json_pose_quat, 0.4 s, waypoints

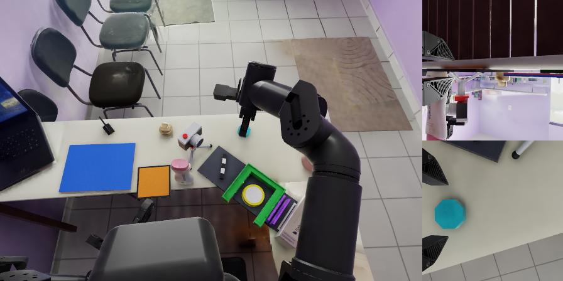R 569 -222 53, 0 0 -100, 95 -31 0, 72. L 292 142 1, 90 -43 -1, 1 0 100, 24. Camera 81 -72 919, 45 -2 -89, -4 -100 0
{"right": {"position": [0.569, -0.222, 0.053], "rotation": [0.000, 0.809, 0.587, -0.002], "gripper": 0.072}, "left": {"position": [0.292, 0.142, 0.001], "rotation": [0.597, 0.600, 0.378, 0.375], "gripper": 0.024}}

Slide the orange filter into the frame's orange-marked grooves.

{"left": {"position": [0.311, 0.134, 0.003], "rotation": [0.598, 0.599, 0.377, 0.376]}}
